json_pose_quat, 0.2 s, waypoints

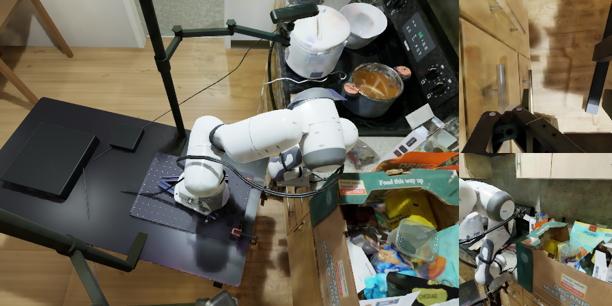R 318 167 284, 14 -30 -94, -98 -17 -9, 77. Camera 161 -354 1513, -12 47 -88, 97 24 0
{"arm": {"position": [0.318, 0.167, 0.284], "rotation": [0.068, 0.751, -0.639, 0.153], "gripper": 0.077}}

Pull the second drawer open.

{"arm": {"position": [0.334, 0.153, 0.237], "rotation": [0.009, 0.729, -0.650, 0.216], "gripper": 0.076}}
